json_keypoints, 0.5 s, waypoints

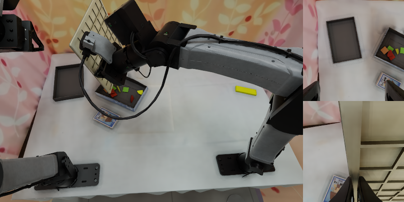R 250 177 231, 17 76 -62, 98 -20 3, 8. L 282 346 305, 49 -3 -87, -2 -100 2, 70. Camera -52 59 595, 48 -7 -87, -7 -100 4
{"right": {"points": [229.1, 85.2, 305.6, 236.4, 179.4, 230.4, 263.7, 174.0, 231.4]}, "left": {"points": [223.4, 349.2, 409.6, 281.1, 300.9, 305.8, 283.0, 391.0, 304.0]}}

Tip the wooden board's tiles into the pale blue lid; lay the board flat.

{"right": {"points": [208.4, 54.8, 295.8, 205.7, 102.2, 185.1, 225.4, 98.8, 185.0]}, "left": {"points": [223.3, 349.2, 409.8, 281.1, 300.5, 306.0, 283.1, 391.3, 304.3]}}
